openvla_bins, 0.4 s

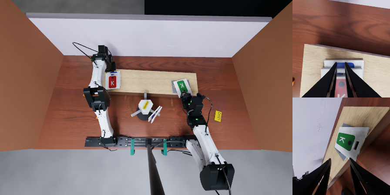R 265 -20 802, -4 -64 77, 39 70 60, 44. L -276 -221 903, -4 1 100, 99 -10 4, 16. Camera 896, 1 -34 -94

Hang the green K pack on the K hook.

128 153 151 142 111 157 113 128 128 128 128 128 128 41
